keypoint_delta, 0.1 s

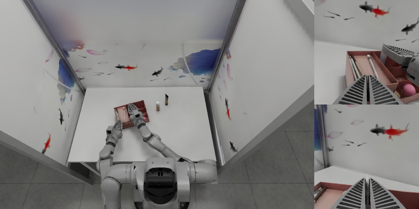R -252 1222 789, -45 15 88, 89 0 46, 6. L -324 1241 645, 8 37 92, 99 -15 -3, 1. Camera 1360, -2 84 54, 100 3 0

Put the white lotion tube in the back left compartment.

R500506500504500502496500498 L500500500504499500496501500
